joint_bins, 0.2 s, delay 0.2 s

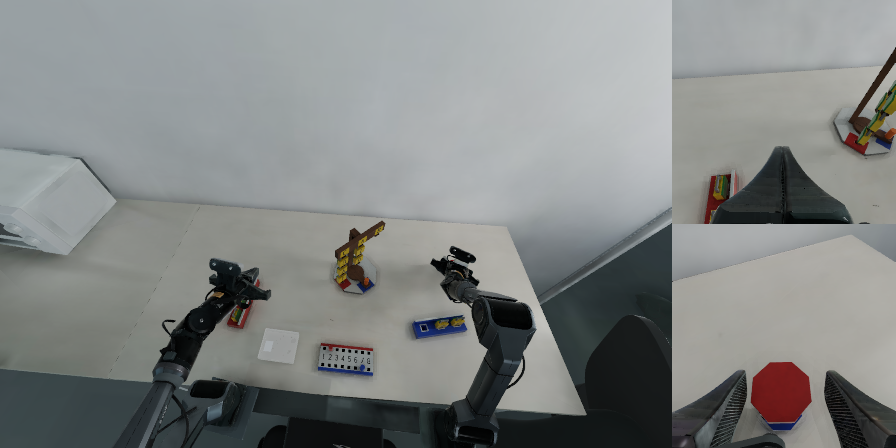R joints -2 120 -58 50 -27 -32, 492 -392 60, 73 -36 -58, -44 -90 0, 61. L joints 9 53 -29 -51 19 53, 281 261 257, 85 -20 -48, -20 -98 6, 1. Camera -56 18 917, 63 4 -78, 10 -100 2

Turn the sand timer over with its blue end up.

128 128 128 128 128 127 158 128 128 128 128 128 128 5
